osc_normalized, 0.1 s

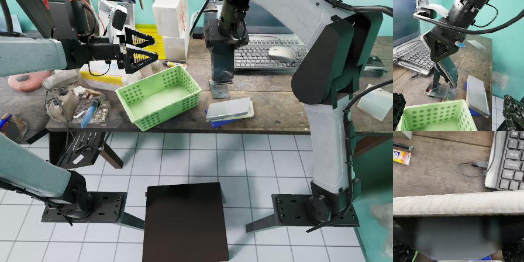R 459 -69 162, 37 5 -93, 14 -99 0, 77. L 365 132 225, 23 -96 -15, -95 -26 17, 93. Camera -84 4 548, 51 1 -86, 1 -100 0

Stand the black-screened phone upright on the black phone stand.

[0.002, 0.000, -0.017, -0.004, 0.012, 0.000, -0.41, 0.000, 0.000, 0.000, 0.000, 0.000, 0.000, -1.00]
